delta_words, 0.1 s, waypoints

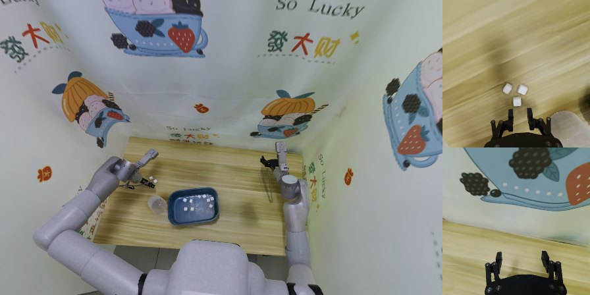R 244 1039 476, -9 60 79, 99 1 11, 70. L -377 1127 374, 8 99 13, 88 -1 -48, 25. Camera 1181, 0 89 46, 100 0 0

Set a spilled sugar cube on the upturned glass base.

L left 4 down 3 away 3 tipaway 0 open 1
